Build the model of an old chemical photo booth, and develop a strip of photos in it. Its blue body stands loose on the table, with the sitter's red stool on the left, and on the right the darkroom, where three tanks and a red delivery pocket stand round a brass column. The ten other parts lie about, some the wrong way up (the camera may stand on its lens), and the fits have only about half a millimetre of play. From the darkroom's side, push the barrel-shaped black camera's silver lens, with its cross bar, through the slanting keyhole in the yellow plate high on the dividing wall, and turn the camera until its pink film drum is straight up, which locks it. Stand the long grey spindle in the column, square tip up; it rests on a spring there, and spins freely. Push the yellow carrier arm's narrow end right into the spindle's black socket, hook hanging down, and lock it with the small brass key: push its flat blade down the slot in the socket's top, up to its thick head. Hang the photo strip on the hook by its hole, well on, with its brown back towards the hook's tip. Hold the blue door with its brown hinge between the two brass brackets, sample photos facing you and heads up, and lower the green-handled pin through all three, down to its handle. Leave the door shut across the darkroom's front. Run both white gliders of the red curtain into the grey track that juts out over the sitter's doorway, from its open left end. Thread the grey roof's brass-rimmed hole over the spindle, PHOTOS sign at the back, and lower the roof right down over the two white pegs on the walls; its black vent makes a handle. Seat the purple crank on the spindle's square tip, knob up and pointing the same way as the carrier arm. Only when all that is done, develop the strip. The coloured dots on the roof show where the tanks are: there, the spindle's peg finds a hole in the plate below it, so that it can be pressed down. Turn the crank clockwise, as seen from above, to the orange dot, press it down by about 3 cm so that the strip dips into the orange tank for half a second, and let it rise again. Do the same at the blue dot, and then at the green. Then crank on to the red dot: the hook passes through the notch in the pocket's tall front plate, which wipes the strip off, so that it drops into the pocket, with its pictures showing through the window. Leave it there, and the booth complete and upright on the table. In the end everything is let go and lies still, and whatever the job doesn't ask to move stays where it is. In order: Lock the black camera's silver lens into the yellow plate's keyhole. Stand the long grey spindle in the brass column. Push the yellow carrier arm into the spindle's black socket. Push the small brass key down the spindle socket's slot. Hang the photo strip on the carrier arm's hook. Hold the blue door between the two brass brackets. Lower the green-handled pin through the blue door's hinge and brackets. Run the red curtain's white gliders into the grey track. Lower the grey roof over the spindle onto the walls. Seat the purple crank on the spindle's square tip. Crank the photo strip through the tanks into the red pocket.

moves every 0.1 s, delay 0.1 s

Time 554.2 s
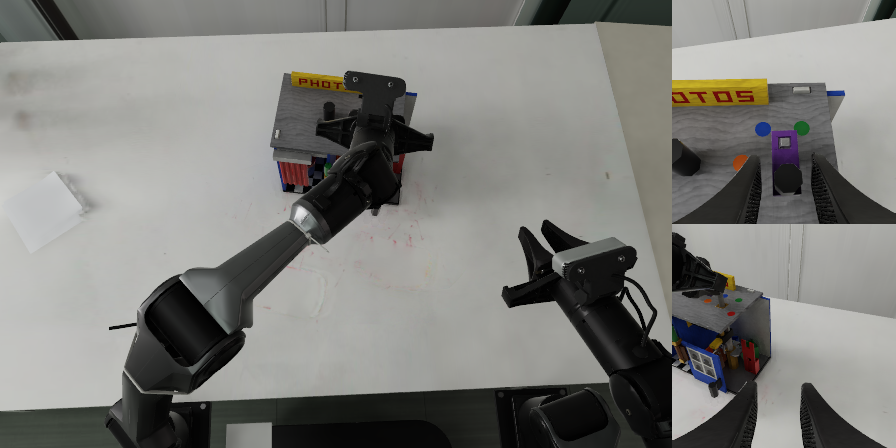C570 R567664310472537588595500530025 L518680361512566575599500484029

L501498500
L500499500502501499500
L500499500502501500500
L500499500502502500500
